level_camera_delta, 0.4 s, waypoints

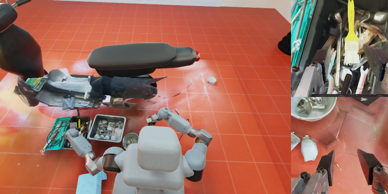R 26 1262 493, -48 88 3, -34 -22 91, 36. L -727 1335 459, -37 82 44, 92 27 27, 48. Camera 1512, 0 84 54, 100 -1 0

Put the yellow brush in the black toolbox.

done
